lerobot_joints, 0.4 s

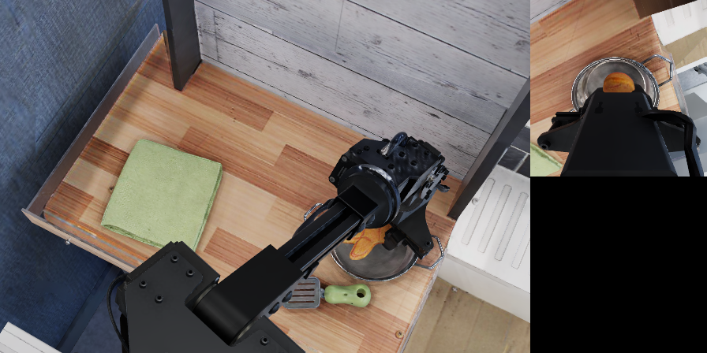R joints -13 22 12 0 54 11, 338 -80 48, -2 0 -100, -40 -92 1, 20. Camera 74 -89 769, 33 18 -93, 48 -87 0
{"j1.pos": -13.2, "j2.pos": 21.8, "j3.pos": 11.9, "j4.pos": -0.1, "j5.pos": 54.2, "j6.pos": 10.6, "grip.pos": 40}

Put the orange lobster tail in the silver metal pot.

{"j1.pos": -13.6, "j2.pos": 23.1, "j3.pos": 13.0, "j4.pos": 0.4, "j5.pos": 51.5, "j6.pos": 10.2, "grip.pos": 15}
